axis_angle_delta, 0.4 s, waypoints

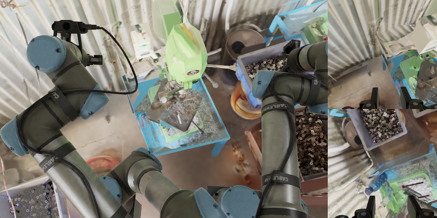R 451 -345 336, 39 14 -91, -92 5 -38, 46. L 373 281 440, 49 2 -87, 3 -100 0, 33. Camera -92 5 1226, 37 4 -93, 6 -100 -1

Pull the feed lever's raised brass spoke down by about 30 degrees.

right position: -5.1 15.2 5.9; rotation: 0.36 -0.93 -0.10 5.8; gripper: 4.6
left rotation: -0.41 0.07 0.91 0.1; gripper: 3.4
